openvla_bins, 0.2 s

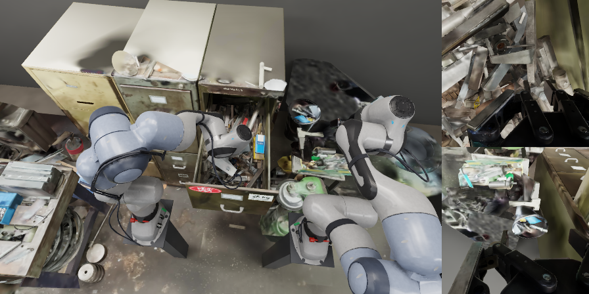R 516 -82 992, 5 9 100, -100 -5 5, 88. L -9 69 1189, -28 36 89, -83 -56 -4, 28. Camera 2278, 0 -52 -86

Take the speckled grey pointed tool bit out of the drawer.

128 128 128 128 128 128 254 128 129 130 128 128 128 81
